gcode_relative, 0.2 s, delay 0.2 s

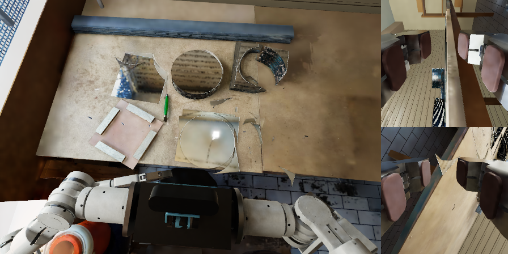R 81 -598 78, 69 40 -60, 42 46 79, 51. L 146 98 5, 25 -97 1, 3 0 -100, 51. Camera 68 -9 1088, 31 2 -95, 8 -100 1

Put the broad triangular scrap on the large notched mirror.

T1 G91 G1 X0.0 Y0.0 Z0.0 A0.0 B0.0 C0.0 S50.5
T2 G91 G1 X0.0 Y0.0 Z0.0 A0.0 B0.0 C0.0 S50.8
